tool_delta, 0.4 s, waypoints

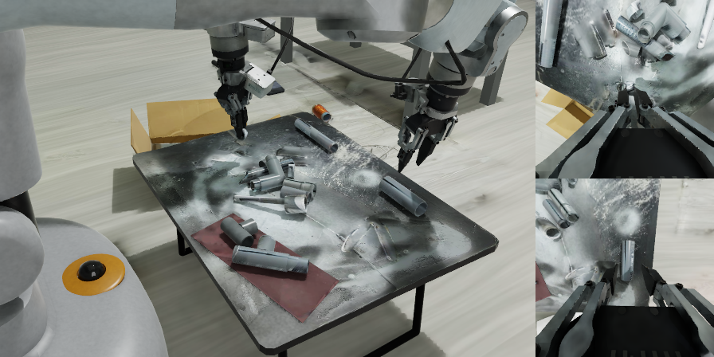R 252 476 786, -13 97 22, 86 0 50, 40. L -55 498 943, 7 100 6, -51 9 -86, 10. Camera 823, 0 54 84, 100 0 0

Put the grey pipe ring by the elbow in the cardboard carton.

R500500500500500500501 L362415518509505467490
